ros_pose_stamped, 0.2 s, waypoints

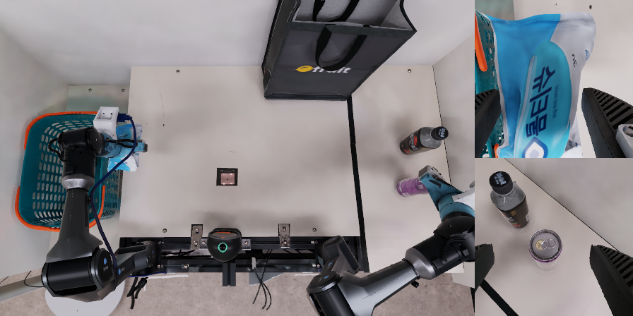R 173 -522 387, 45 -50 -74, -74 -68 2, 93. L 307 329 276, 20 1 -98, -3 -100 -1, 77. Camera 103 1 1095, 21 0 -98, -1 -100 0
right_pose: {position: {x: 0.1727, y: -0.5220, z: 0.3866}, orientation: {x: 0.855, y: -0.372, z: 0.328, w: 0.152}}
right_gripper: {position: 0.0933}
left_pose: {position: {x: 0.3066, y: 0.3294, z: 0.2756}, orientation: {x: -0.995, y: 0.015, z: -0.101, w: 0.005}}
left_gripper: {position: 0.0769}

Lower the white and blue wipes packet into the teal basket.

right_pose: {position: {x: 0.1709, y: -0.5175, z: 0.3733}, orientation: {x: 0.861, y: -0.377, z: 0.312, w: 0.137}}
right_gripper: {position: 0.0940}
left_pose: {position: {x: 0.2946, y: 0.3616, z: 0.2785}, orientation: {x: -0.995, y: 0.013, z: -0.100, w: 0.008}}
left_gripper: {position: 0.0361}
